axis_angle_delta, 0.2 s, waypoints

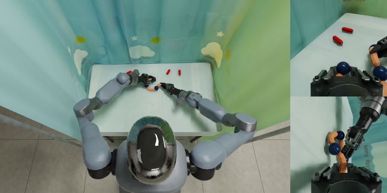R 582 -91 43, 62 71 -35, 38 12 92, 19. L 643 -38 16, 33 -75 -57, -92 -40 0, 34. Camera -33 7 1215, 40 2 -92, 1 -100 -2

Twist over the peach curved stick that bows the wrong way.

right position: 0.0 -0.2 -0.3; rotation: 0.08 -0.99 -0.06 1.1; gripper: 0.0
left position: 0.1 0.1 -0.2; rotation: 0.11 0.05 -0.99 0.3; gripper: 0.0
